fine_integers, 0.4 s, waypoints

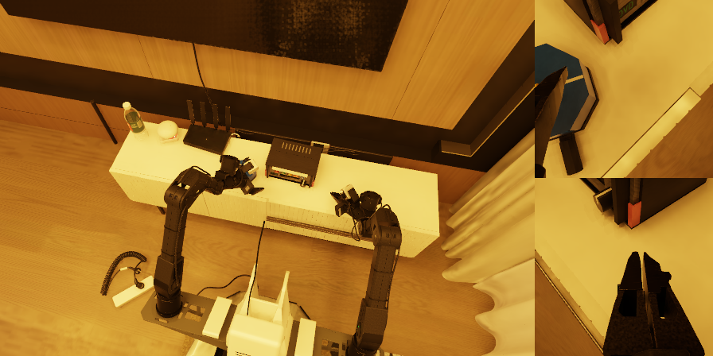R 487 -164 89, 60 71 -38, 76 -65 -1, 0. L 477 160 99, 58 -52 -63, -70 -71 -6, 100. Camera -202 -51 1320, 49 12 -86, 24 -97 1
48730,-16422,8942,-20720,-9459,-13816,0,47715,16030,9894,24036,-10220,11853,9992

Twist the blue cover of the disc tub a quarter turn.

48712,-16428,8925,-20718,-9455,-13804,0,53683,26175,6040,20165,-13957,9908,10097
